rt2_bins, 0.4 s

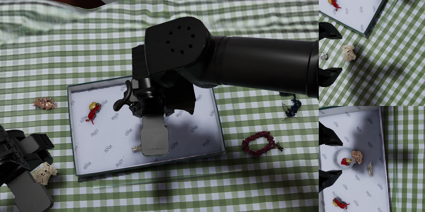R 403 25 90, 0 0 -100, -1 100 0, 50. L 290 281 99, -5 -4 -100, -56 83 0, 62. Camera 158 27 904, 30 -2 -95, -6 -100 0

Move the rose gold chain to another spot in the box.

0 130 127 128 128 128 133 130 128 128 128 128 128 128 101
